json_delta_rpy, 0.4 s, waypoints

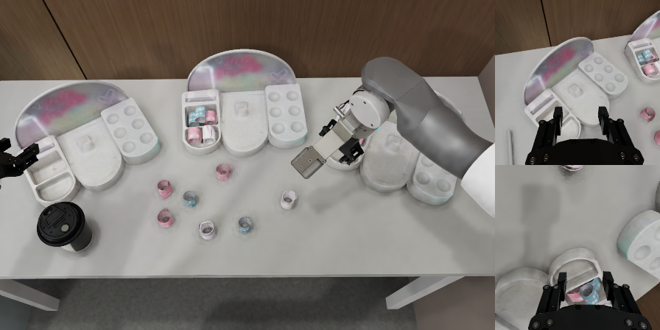R 547 -204 86, 22 7 -97, 73 65 21, 46. L 479 368 230, 81 -17 -56, -21 -98 -1, 46. Camera 122 -23 833, 46 0 -89, -1 -100 -1

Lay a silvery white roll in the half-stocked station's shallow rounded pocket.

{"right": {"position": {"x": -44.9, "y": 30.2, "z": -3.1}, "rotation": {"roll": 26.4, "pitch": 20.8, "yaw": -12.0}}, "left": {"position": {"x": 0.0, "y": -0.1, "z": -0.1}, "rotation": {"roll": 0.0, "pitch": -0.1, "yaw": 0.0}}}
